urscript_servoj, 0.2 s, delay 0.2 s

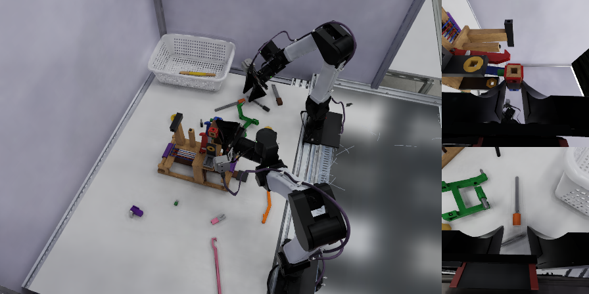R joints -34 87 37 -15 -53 -59, 299 -360 45, 66 52 -54, 62 -79 -1, 50. L joints -55 84 41 42 -44 -88, 319 3 256, 98 -20 -2, 1 -4 100, 30. Camera 126 621 1074, 16 -55 -82, -96 -28 -1
servoj([-0.5904, 1.5146, 0.6414, -0.2649, -0.9260, -1.0243]) # right
rq_move(102) # right
servoj([-0.9679, 1.4638, 0.7105, 0.7326, -0.7637, -1.5319]) # left
rq_move(165) # left

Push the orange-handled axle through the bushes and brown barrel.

servoj([-0.5904, 1.5121, 0.6414, -0.2651, -0.9260, -1.0242]) # right
rq_move(104) # right
servoj([-0.9656, 1.4887, 0.6727, 0.8248, -0.7797, -1.5630]) # left
rq_move(255) # left
